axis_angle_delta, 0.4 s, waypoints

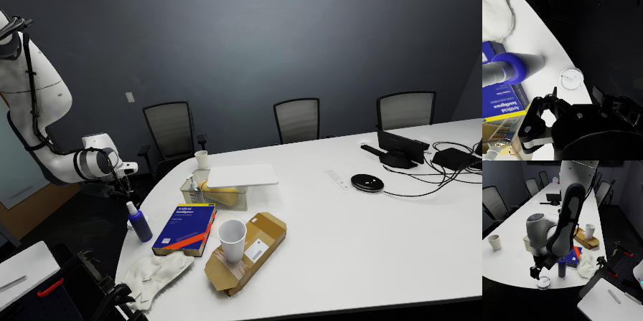R 416 309 92, -2 0 -100, -23 97 1, 87. Camera 205 -480 590, 72 52 -46, 54 -84 -11

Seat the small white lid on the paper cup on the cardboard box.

position: 0.3 0.2 -7.9; rotation: -0.52 -0.85 0.02 1.3; gripper: 8.8
